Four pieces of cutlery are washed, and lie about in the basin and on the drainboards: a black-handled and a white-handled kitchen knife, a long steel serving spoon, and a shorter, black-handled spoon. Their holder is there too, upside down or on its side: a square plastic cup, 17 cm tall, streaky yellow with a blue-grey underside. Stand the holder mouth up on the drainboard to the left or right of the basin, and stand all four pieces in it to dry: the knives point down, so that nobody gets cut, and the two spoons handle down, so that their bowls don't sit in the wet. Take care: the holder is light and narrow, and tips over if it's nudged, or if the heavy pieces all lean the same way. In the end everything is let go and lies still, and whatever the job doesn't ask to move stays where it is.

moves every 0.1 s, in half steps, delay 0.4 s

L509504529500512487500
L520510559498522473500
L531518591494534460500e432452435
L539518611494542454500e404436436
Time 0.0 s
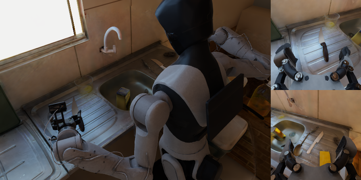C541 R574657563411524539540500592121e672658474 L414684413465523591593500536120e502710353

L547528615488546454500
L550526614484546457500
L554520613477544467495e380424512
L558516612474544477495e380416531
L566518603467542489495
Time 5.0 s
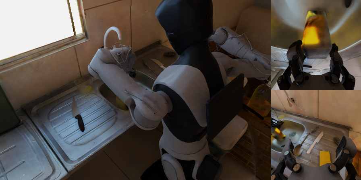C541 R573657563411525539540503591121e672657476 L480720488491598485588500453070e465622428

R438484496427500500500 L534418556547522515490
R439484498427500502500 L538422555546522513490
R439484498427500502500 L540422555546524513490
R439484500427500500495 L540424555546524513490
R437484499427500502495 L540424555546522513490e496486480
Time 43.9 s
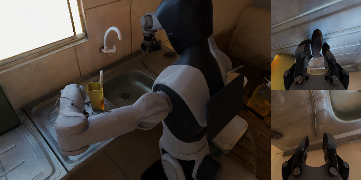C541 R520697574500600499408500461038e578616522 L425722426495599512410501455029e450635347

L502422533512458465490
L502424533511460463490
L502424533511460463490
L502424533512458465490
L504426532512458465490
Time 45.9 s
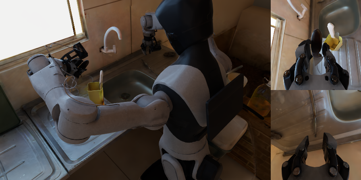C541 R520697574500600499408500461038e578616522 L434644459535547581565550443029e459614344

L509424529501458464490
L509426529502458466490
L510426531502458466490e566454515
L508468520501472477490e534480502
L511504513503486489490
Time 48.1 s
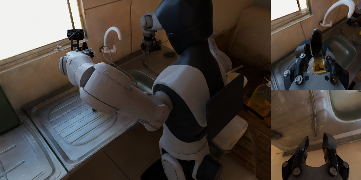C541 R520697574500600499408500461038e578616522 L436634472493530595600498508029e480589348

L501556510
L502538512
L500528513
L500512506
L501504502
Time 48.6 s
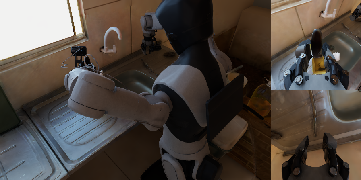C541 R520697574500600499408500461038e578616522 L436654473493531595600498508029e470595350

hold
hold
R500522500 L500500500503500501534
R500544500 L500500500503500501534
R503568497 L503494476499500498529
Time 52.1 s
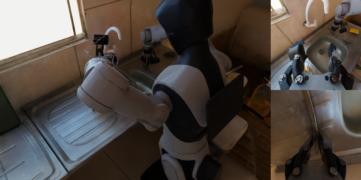C541 R520722574499600500408499461014e576627527 L463641480502526596600500497062e480589349

R499472496500502500490 L511486509494490487500
R495442491499504503490 L524474516486480475500
R487424460494522514490 L547458523484472467492
R484428428489538524490 L560452525483464459492
R483436407483540526490 L561466535491464465491
R483442405481542525490 L554482544500466475495
R485446406477544522490 L529508545500482487500e496480556
R486448408476544518490e561470487 L508518546e479490555
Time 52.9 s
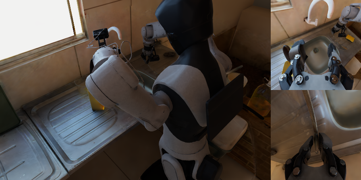C541 R519713568494600497404493473014e582621526 L467636483491537592596478518058e486584352

R485450412475544514490e538454475 L496514526
R491452419474544510490 L499506509
R495456424471544507490
R494458428470544503490e506442458
R494460435468540499490e493438452
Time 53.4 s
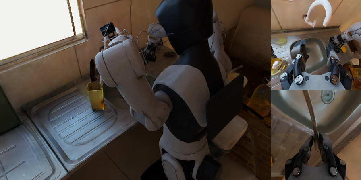C541 R515701544471595485405474518014e602614526 L475635493480541589586464536051e490579362

R496462440470540497490
R495464445467540496490
R497466444464536492490
R497470451463536490490
R496472453463534490490
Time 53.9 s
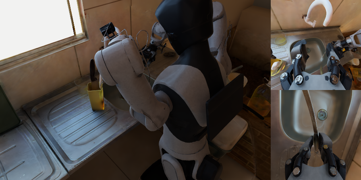C541 R513690523459587471423484561014e605602517 L475635493480541589586463536051e490578363

R496472455462532491490e505490488
R497474457459532490490e515500502
R494472456457530490490
R496474459457530488490
R499478463457528488490e524516518
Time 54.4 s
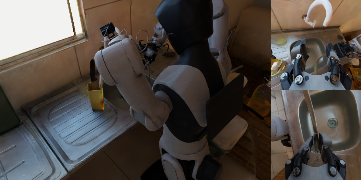C541 R511682508453577456448516584014e602593508 L475635493480541589586463536051e490578363

R499478465458528488490e542530533
R496476466462522493490
R495480472469516495490
R498490486484510497490
Re513510508
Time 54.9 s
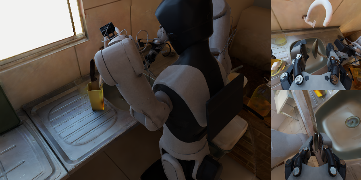C541 R511677497447562442476554580014e605594509 L475635493480541589586463536051e490578363

R499498503e511510509
R496496501
R497496503
R497496503
R497496503
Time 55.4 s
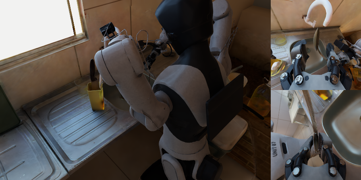C541 R511674493443554438487569571014e610597512 L475635493480541589586463536051e490578363

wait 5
L497506511
L496512522503500501500
L493518532
L493522538
L494518533
L496516526
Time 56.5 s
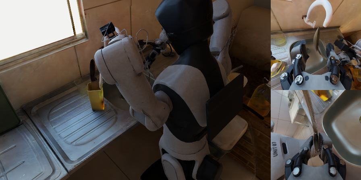C541 R510674493443553438486569571014e610598513 L475635495480540589586463536051e489578365

L496508514500500500460
L499504503500500500460
L500500500500500500461
L500500500500500500480
L500500500500500500484
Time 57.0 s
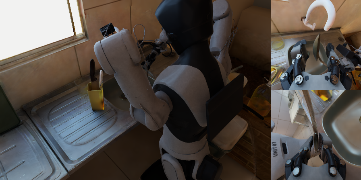C541 R510673493443553438486569572014e610598513 L473639502480540590586464536045e487577375

L500500500500500500484
L500500500500500500484
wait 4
R500500500500500500524
R500500500500500500524
R500500500500500500519
hold
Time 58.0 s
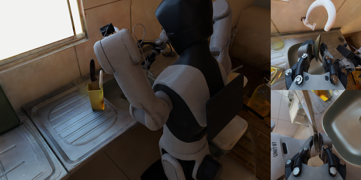C541 R510673493443553438486569571014e610598513 L473639503480540590586463536017e487577375

hold
hold
hold
R516486516
R532472534
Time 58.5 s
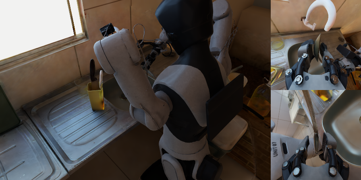C541 R510673493443553438486569572037e611598513 L473639503480540590586463536016e487577375

R547454557
R557444568501500504500e582536508
R557436576504498513500e591554516 L490476482504506507490
R553430576505496522500 L482454464511512513490
R523446554511492541500 L467426441516518518490
R496466535515488560500e552588532 L461412428517522522490
R485484519518486564500e545608543 L453402424521520521490
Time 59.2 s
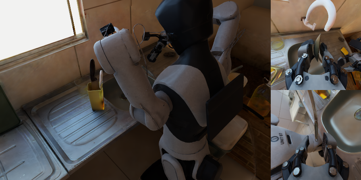C541 R521664504443553437485568572037e623603513 L473639502480539590587464534016e487578373

R476488518516488566500 L455402424521520521490e471570388
R479490526520492565500 L453404423522520524490e464582398
R484492534524502562500 L453402423524522524490
R493492532514500546500e515650514 L469442453514512512490
R498492534514508538500e509638501 L462444451519510515490
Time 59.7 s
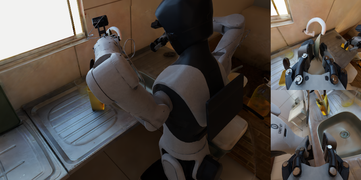C541 R523653515430532437451542576037e637622519 L466619487493524597597479512016e485586350

R505500536510502532500e494650500 L479468465512510513490
R507500550514504539500e441748485 L459450450517510514490
R512502551511504534500e442728482 L451450425526518530490
R519502561504510532500e454710473 L425446408540516534490e453614462
R528506577496518528500e473684462 L425484414543510531490e458618471
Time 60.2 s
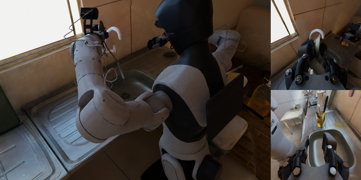C541 R519651517425516436438514577037e638647525 L457602472506508600600497494016e478603333

R534510582492522521500e489652457 L426514423547506529490
R533514571492522515500e496614459 L454542454528504516490
R523514547492516507500e497572470 L474554479511500503490
R509510516494506502500 L492534494
L497512499e504490501
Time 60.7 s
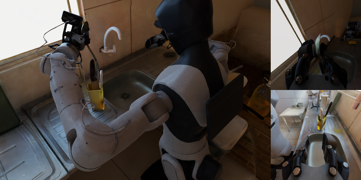C541 R517649516427513432432500573037e630666527 L444594453520483597594529486016e471622326

Le504488501
hold
hold
hold
hold
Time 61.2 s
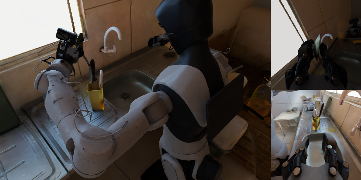C541 R520651524421506439439500579037e629680522 L439601448522475594593535488016e471626324

hold
L496512493499500503490
L491524486497500505490
L492552488
L496572493
L497588499
L498586501e496486508
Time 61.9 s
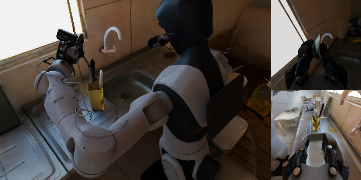C541 R520651523421506439438500579037e629680522 L439603447522476594592536487016e472626324

L501588502e493484511
L501594502
L500592500
L500588500
L498582501
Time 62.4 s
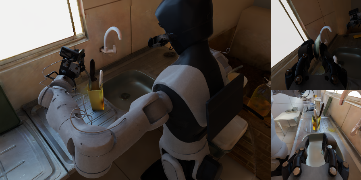C541 R520651523421506439438500579037e629680522 L438621446522475594592538488016e472625325

L498578501e478510515
L498564501e481506514
L500556500
L500538500
L498528501
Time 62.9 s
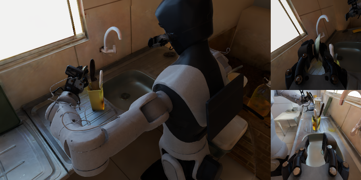C541 R520651523421506439438500579037e629680522 L438642446522476594592538488016e467628327

L498516501
L500510500
L500504500
L500504500
L500504500
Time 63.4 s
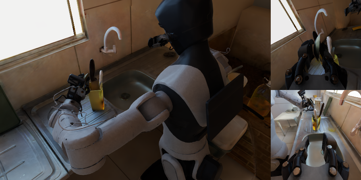C541 R520651523421506439438500579037e629680522 L438652446522476594592537488016e464630329

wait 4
L499502498498500501540
L499502498498500501540
L498500501498500501538
L500500500500500500519
L500498500500500500506
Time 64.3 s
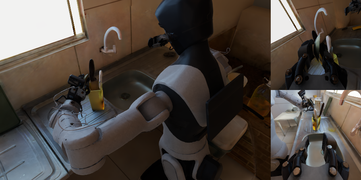C541 R520651523421506439438500579037e629680522 L438653446522476595592537487018e464630329

hold
hold
hold
L494496475
L488494447
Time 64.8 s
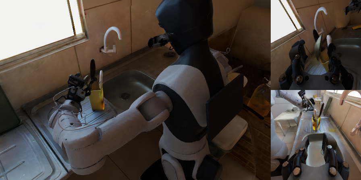C541 R520651523421506439438500579037e629680522 L438653446522477595592537487059e465629329

L478498417497498499500
L473498400495496497500
L474502403480484490500e554406504
L481504414467476483500e571390511
L495506437467480483500
L496506455472482486500
L499504477485490492500
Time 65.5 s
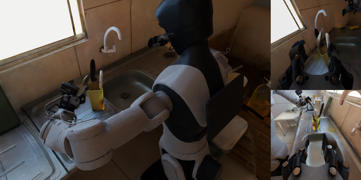C541 R520651523421506439438500579037e629680522 L434651429520479596593534488059e471619328

L502502493495496497500
hold
hold
hold
hold
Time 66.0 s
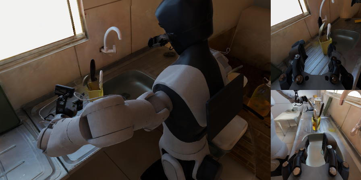C541 R520651523421506439438500579037e629680522 L432651417504498600597522496059e484601331

hold
hold
hold
hold
hold
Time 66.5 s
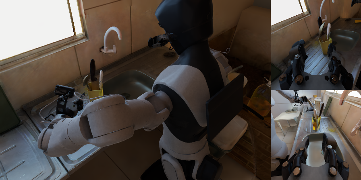C541 R520651523421506439438500579037e629680522 L432652417504498600598522497059e484601331

hold
hold
hold
hold
hold
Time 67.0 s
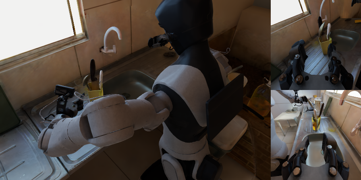C541 R520651523421506439438500579037e629680522 L432652417504498600598522497059e484601331

done
